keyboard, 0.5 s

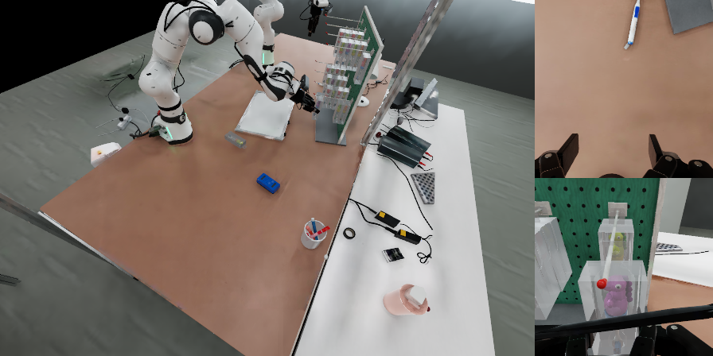R 319 698 1020, 88 46 -15, -14 -6 -99, 45. L 338 559 1692, 0 100 0, -46 0 -89, 76. Camera 876, 4 80 60, 100 -6 0

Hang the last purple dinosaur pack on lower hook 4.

R> a1 z26
